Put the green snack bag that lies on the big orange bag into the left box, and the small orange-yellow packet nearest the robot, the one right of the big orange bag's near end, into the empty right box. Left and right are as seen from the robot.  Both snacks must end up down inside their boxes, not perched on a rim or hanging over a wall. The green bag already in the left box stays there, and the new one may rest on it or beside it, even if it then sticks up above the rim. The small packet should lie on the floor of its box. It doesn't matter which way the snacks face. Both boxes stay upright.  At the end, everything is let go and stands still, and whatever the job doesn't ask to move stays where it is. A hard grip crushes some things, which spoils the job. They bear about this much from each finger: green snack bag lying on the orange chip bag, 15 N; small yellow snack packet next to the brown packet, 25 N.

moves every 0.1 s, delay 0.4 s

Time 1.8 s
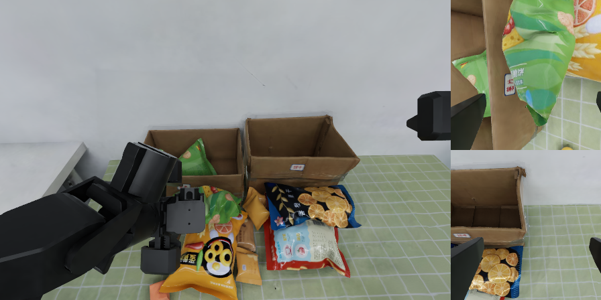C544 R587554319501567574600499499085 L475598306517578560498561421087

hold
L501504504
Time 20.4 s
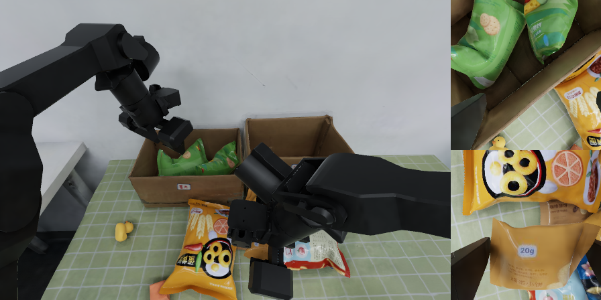C544 R514606292475595518519486597074 L465587342524596512580488441087

R500498504500502500500
R500494515500507501500
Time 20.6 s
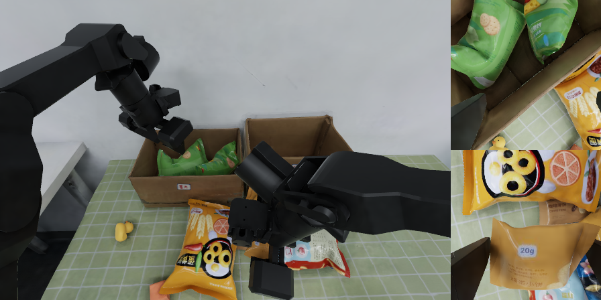C544 R514606292475595518519486597074 L465587342524596512580488441087

R500487529501513503500
R503480544502520504500
R507474555503525505500
R513471563504530506500
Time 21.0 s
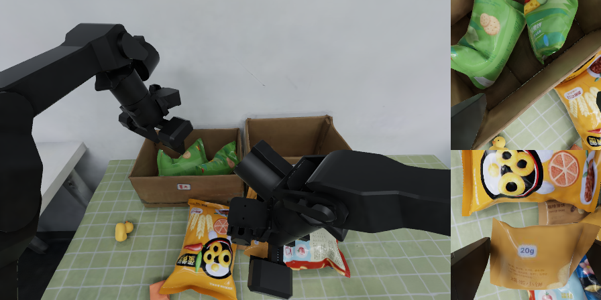C544 R513605294475595519523486596074 L465587342524596512580488441087

R519468568505533508500
R527467570505534509500
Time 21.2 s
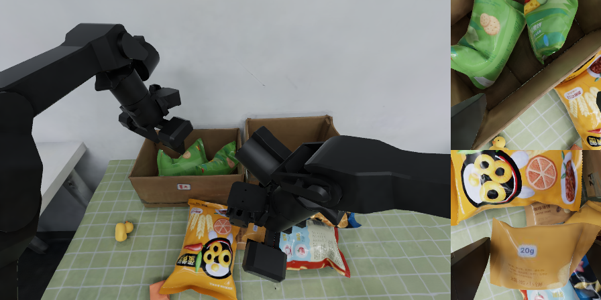C544 R514601303476594524535486593074 L465587342524596512580488441087

R535467570505535509500
R541467565505534509500
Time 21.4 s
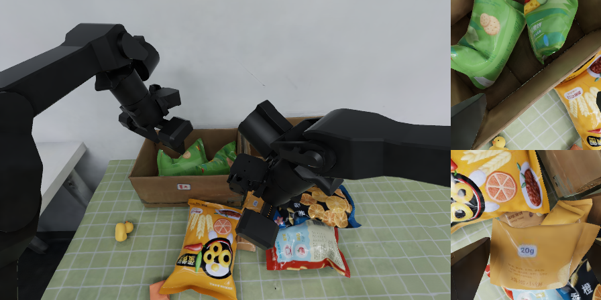C544 R515597312477593529549485586074 L465587342524596512580488441087

R544469559506533509500
R546472550506530509500
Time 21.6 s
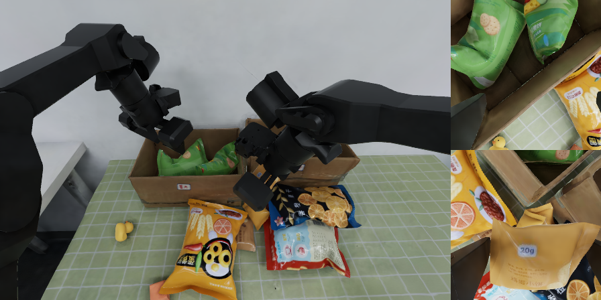C544 R521589329481590540573486567074 L465587342524596512580488441087

R544476542506527508500
R539480532505522507500
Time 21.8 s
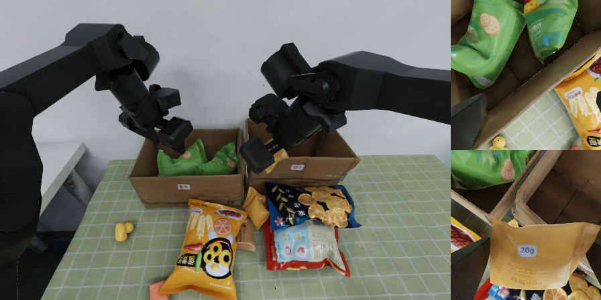C544 R529583343487587547588488547074 L465587342524596512580488441087

R530485523504516505500
R518492513502509503500
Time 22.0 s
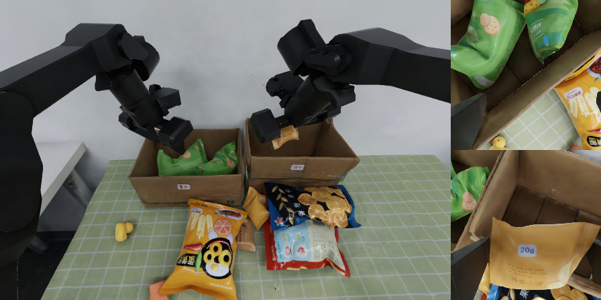C544 R538577354493584553596492526074 L465587342524596512580488441087

R507496505501504501500
hold
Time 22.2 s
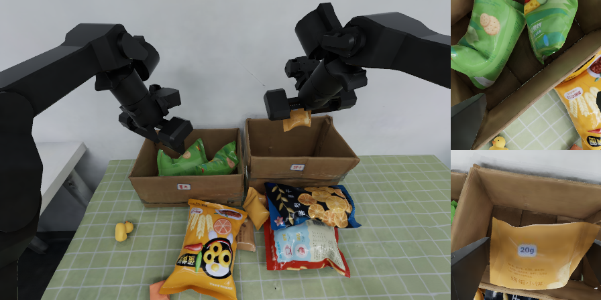C544 R547573361498582557599496509074 L465587342524596512580488441087

hold
hold
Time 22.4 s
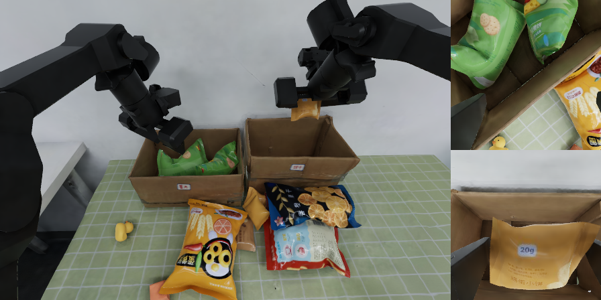C544 R551571364501581559600498502074 L465587342524596512580488441087

hold
hold
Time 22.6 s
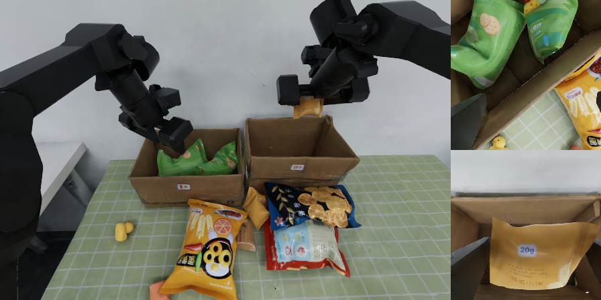C544 R551571364501581559600498501074 L465587342524596512580488441087

R498513505499500500500
R497548516494500500500
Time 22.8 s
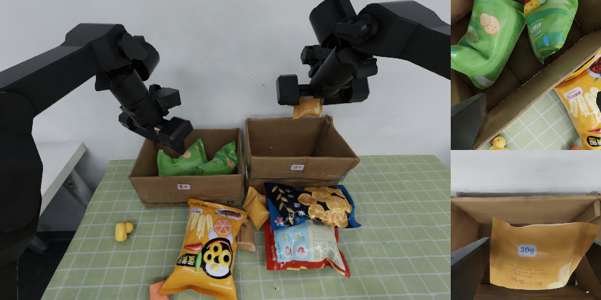C544 R551571364501581559600498501074 L465587342524596512580488441087

R496592525488500500500
R498624524484500500500
R502632515483500500500
R505616505486500500500
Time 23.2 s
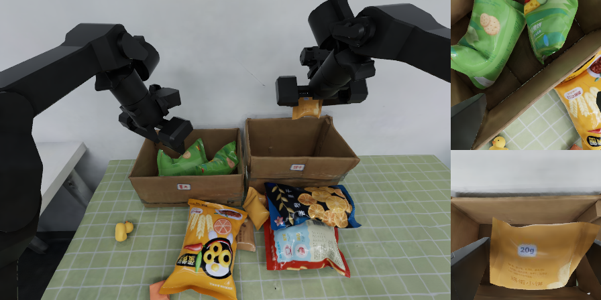C544 R550578367501582557600498501074 L465587342524596512580488441087

R505576499491500501500
R502531499497500501500
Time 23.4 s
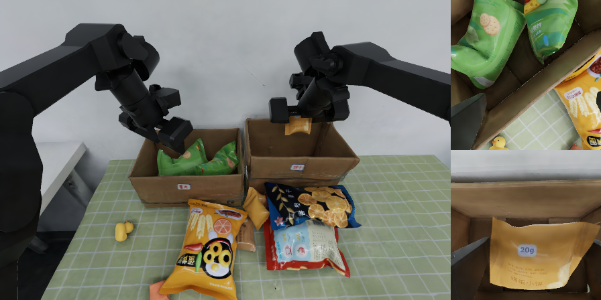C544 R550603371501588547600498501074 L465587342524596512580488441087

R500504501
R499498501
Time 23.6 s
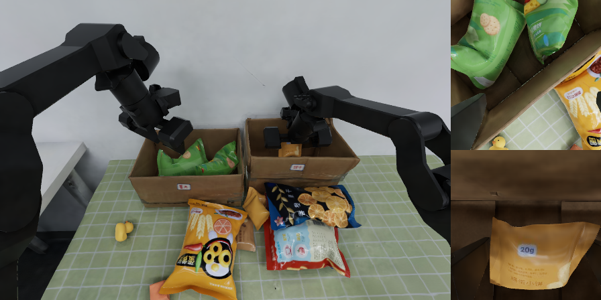C544 R551628372501593536600498501074 L465587342524596512580488441087

hold
hold
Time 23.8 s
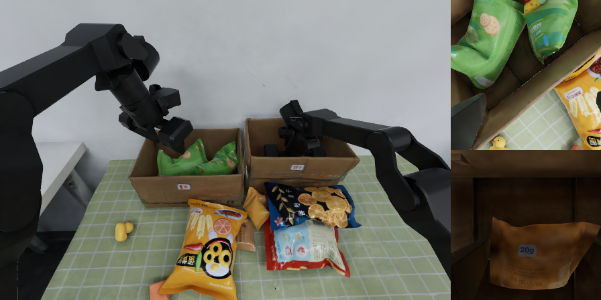C544 R552636371501594534600499500074 L465587342524596512580488441087

hold
R500500500500500500514
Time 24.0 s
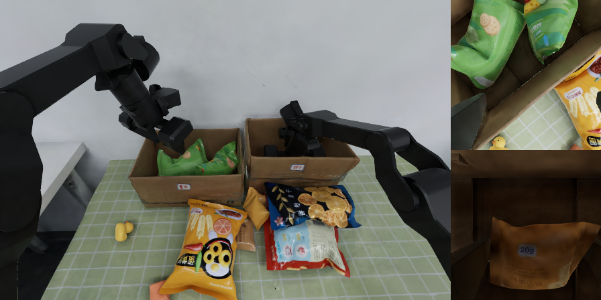C544 R552636372501594534600499500074 L465587342524596512580488441087

R499500500500500500512
R500500500500500500508
hold
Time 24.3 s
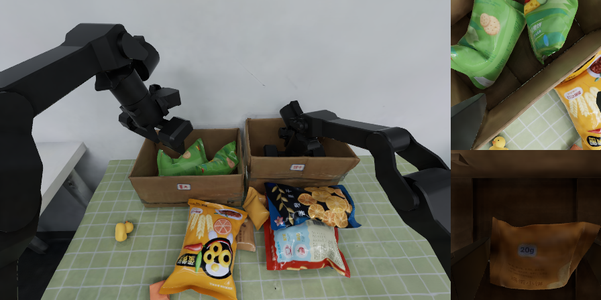C544 R552636372501594534600499500074 L465587342524596512580488441087

hold
hold
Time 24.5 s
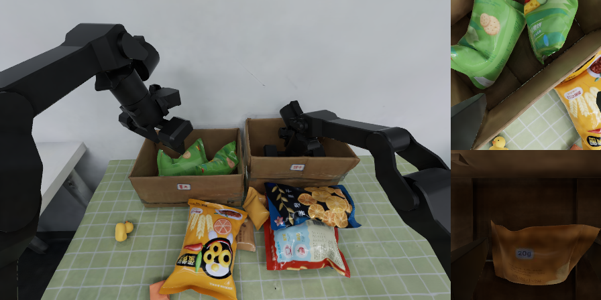C544 R552636372501594534600499500088 L465587342524596512580488441087

hold
hold
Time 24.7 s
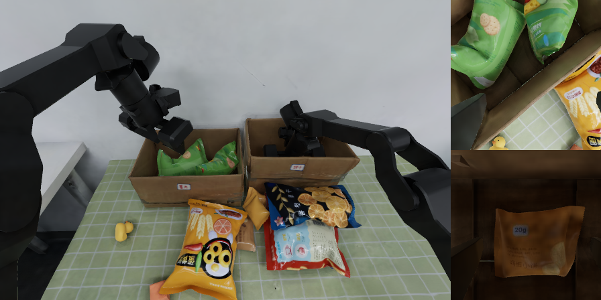C544 R552636372501594534600499501085 L465587342524596512580488441087

hold
hold
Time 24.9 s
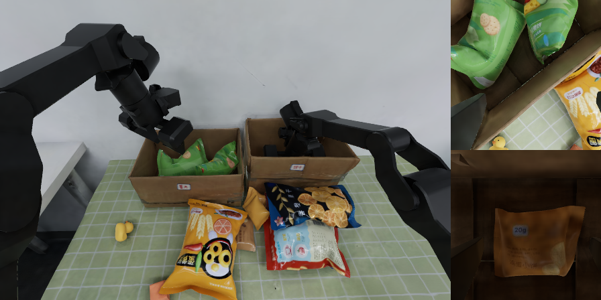C544 R552636372501594534600499501085 L465587342524596512580488441087

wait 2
R500488500
R498458499504500499500
R496423496508500499500
R496400489510500500500
R499397481510500500500
R501413477509500500500
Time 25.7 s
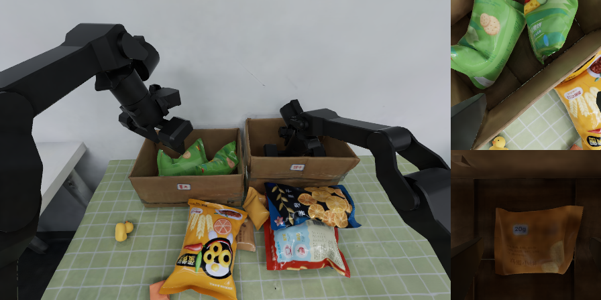C544 R552630371501594535600499501085 L465587342524596512580488441087

R502444482506500500500
R502478492
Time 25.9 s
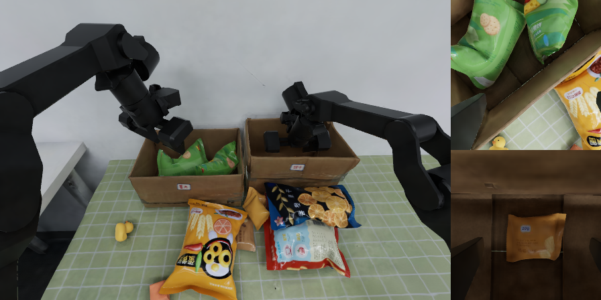C544 R550609370501591542600498501085 L465587342524596512580488441087

R500498498
hold
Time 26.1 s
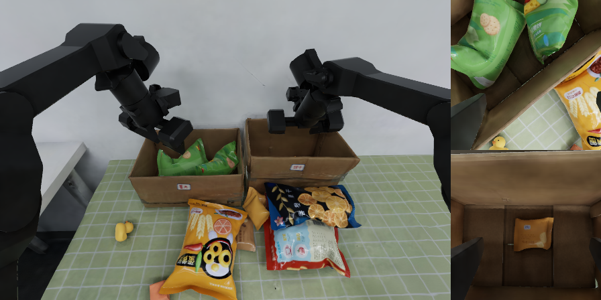C544 R550590366501587549600498501085 L465587342524596512580488441087

hold
hold
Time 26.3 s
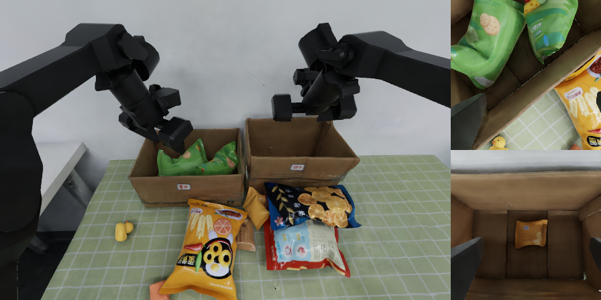C544 R550584364500586551600499501085 L465587342524596512580488441087

hold
hold
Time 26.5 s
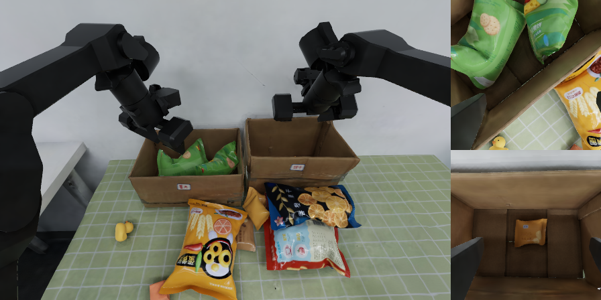C544 R551584364501587550600498501085 L465587342524596512580488441087

hold
hold
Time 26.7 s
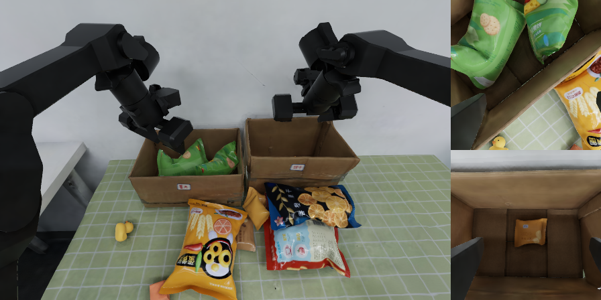C544 R551585364501587550600498501085 L465587342524596512580488441087

hold
hold
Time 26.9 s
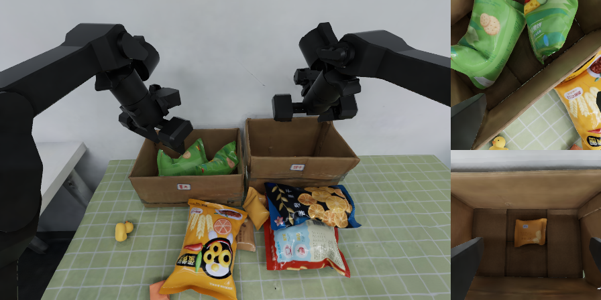C544 R551585364501587550600498501085 L465587342524596512580488441087

hold
hold
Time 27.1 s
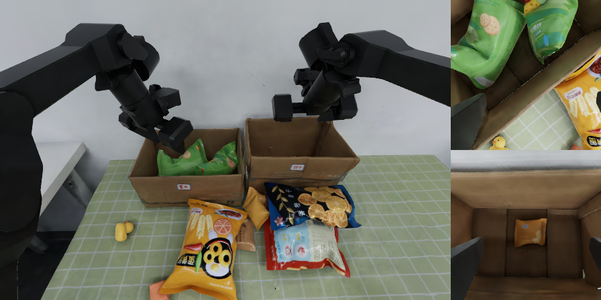C544 R551585364501587550600498501085 L465587342524596512580488441087

hold
hold
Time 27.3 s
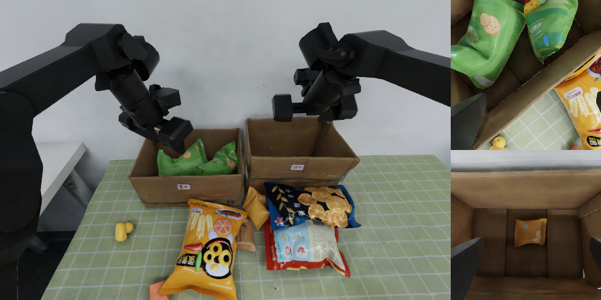C544 R551585364501587550600498501085 L465587342524596512580488441087

hold
hold
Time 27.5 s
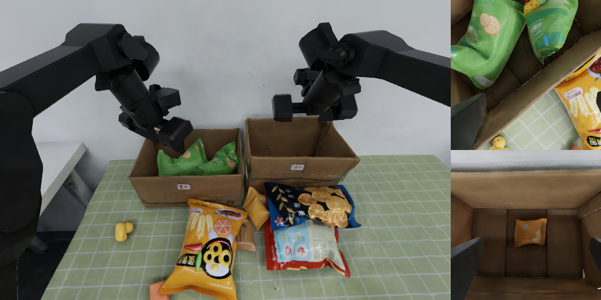C544 R551585364501587550600498501085 L465587342524596512580488441087

done
